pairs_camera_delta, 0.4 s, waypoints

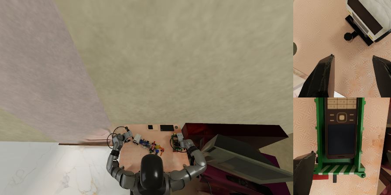R 296 423 1045, 3 37 93, 99 -12 1, 79. L -162 370 1050, 41 28 87, 43 78 -45, 40. Camera 1145, 2 -64 -77

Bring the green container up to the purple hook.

R: position x=-10 y=+3 z=+0 rotation rx=-3.8 ry=-2.3 rz=+4.5 grip=+1 | L: position x=+5 y=+1 z=+19 rotation rx=-5.3 ry=+2.4 rz=+2.1
